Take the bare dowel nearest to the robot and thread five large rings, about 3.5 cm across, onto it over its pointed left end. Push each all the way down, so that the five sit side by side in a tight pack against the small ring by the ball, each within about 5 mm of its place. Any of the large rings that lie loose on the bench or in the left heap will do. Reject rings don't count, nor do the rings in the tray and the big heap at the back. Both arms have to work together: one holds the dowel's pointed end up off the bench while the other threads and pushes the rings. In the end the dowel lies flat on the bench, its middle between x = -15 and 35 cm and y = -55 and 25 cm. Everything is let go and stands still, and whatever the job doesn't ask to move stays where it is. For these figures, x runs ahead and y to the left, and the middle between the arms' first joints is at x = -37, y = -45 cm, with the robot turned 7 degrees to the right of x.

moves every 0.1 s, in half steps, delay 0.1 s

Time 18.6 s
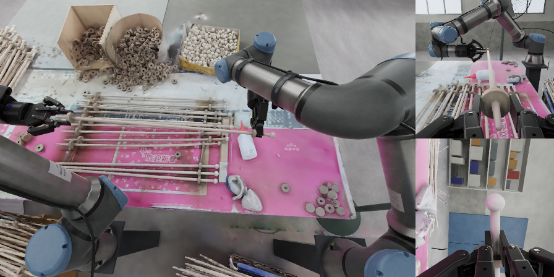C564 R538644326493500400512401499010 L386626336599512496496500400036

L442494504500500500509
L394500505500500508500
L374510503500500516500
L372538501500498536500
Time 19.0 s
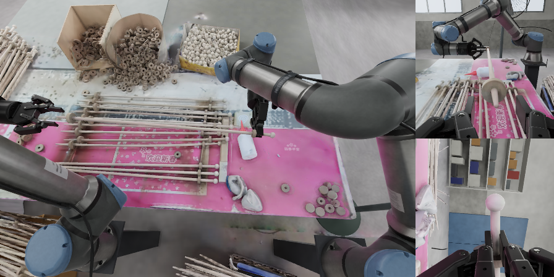C564 R538644326493500400512401499010 L374626336599515496496500400048

L390560501498496550500
L408576499498496560500
L414574499498496560500
L418576497500496560500
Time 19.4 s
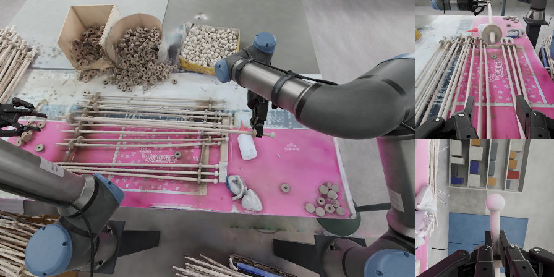C564 R538644326493500400512401499010 L354637336590545497498498400048

L418576497500496560500
L416574497498496562500
L416574497498496562500
L418574499498496560500
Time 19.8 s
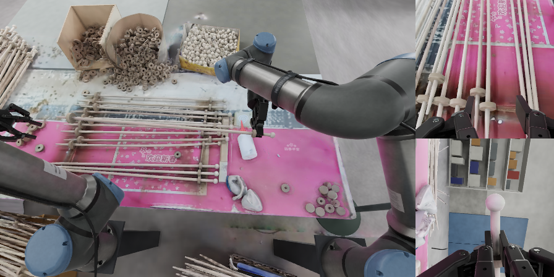C564 R538644326493500400512401499010 L339651336566576499501498400048

L418574499500496560500
L418574499498496560500
L416572497498496562500
L424566496498496554500
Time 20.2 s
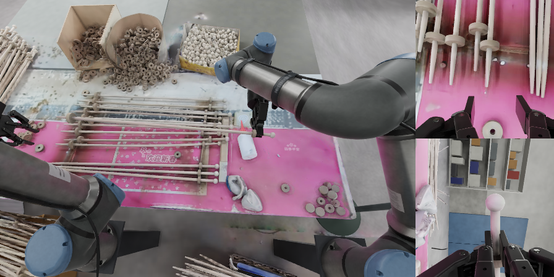C564 R538644326493500400512401499010 L323665336532595500505498400048

L432558496500496550500
L452542498500498534500
L468532498498498524500
L486516500498500510500
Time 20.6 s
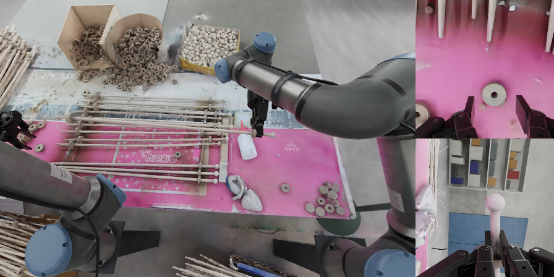C564 R538644326493500400512401499010 L312674335503600500507500400048

L496508500
hold
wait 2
L500522498
L502544496
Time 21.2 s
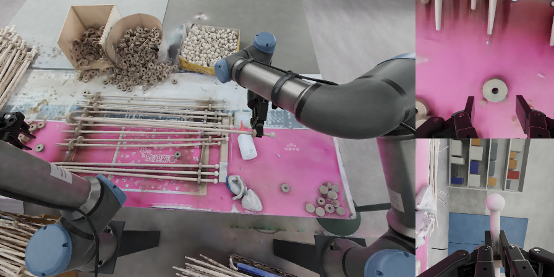C564 R538644326493500400512401499010 L311676335500600500507500400048

L502550496
L500540496
L500530498
L500528498
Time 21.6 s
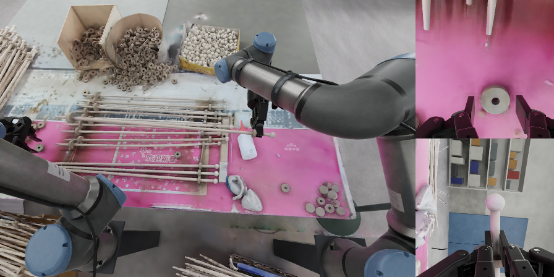C564 R538644326493500400512401499010 L311684335500600500507500400048

L500518500500500500460
L500510500500500500460
L500502500500500500460
L500502498500500500466
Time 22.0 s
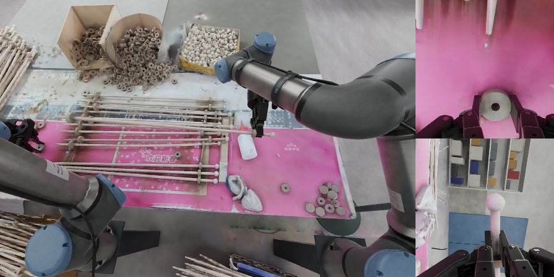C564 R538644326493500400512401499010 L311686335500600500507500400034

L500502498500500498466
L500502500500500498466
L502472500
L504442500500500496490
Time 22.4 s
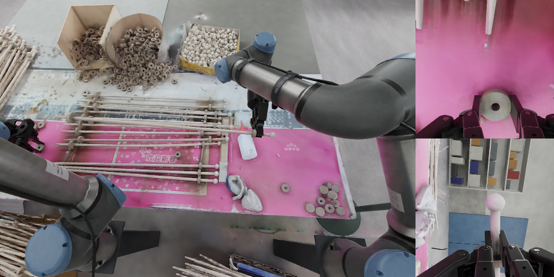C564 R538644326493500400512401499010 L311686335501600500507500400034

L524400502502500476490
L542384504502502458490
L558386504502504440490
L562404504502504436490
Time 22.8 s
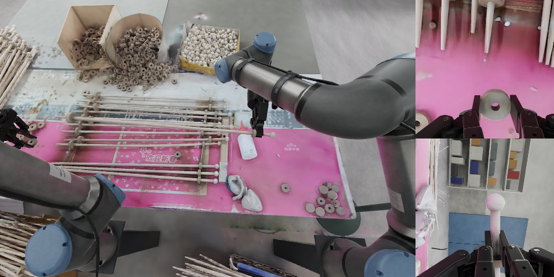C564 R538644326493500400512401499010 L317669335519598500506499400034

L564416504502504432490
L566420506502504434490
L566420506502504434490
L566420504502504434490
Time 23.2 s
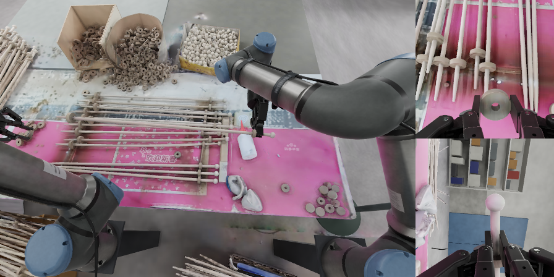C564 R538644326493500400512401499010 L329653336558582499502498400034

L564418504502504432490
L564418504502504432490
L562416506500504432490
L562418504500504434490
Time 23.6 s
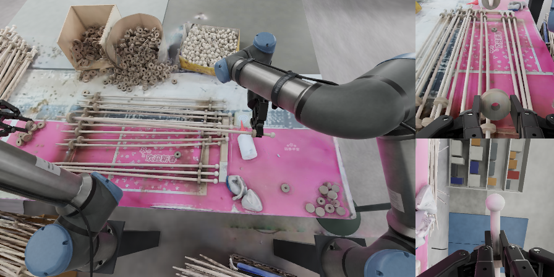C564 R538644326493500400512401499010 L342638336587549498499498400034

L568428504502504440490
L576438504502502448490
L566466502502502468490
L552488500500500484490
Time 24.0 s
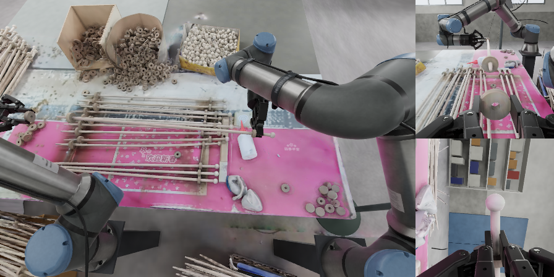C564 R538644326493500400512401499010 L354625337599515496496500400034

L526502498
L512498500
hold
hold
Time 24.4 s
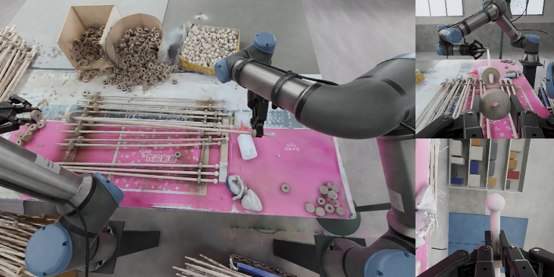C564 R538644326493500400512401499010 L359624337599511496496500400034

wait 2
L528502500
L556504500
L572506498
L566506498
L562506498
